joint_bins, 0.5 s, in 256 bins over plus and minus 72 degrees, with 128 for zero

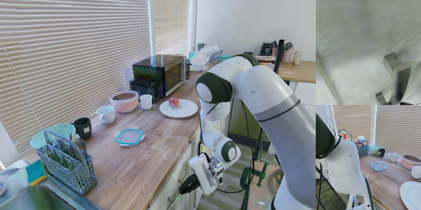R joints -15 44 -23 -141 91 89 -29, 373 -24 98, 53 82 -23, -39 -1 -92, 13. Camera 193 469 813, 44 -77 -46, -88 -47 -5

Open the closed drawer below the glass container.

126 129 125 125 119 126 122 0
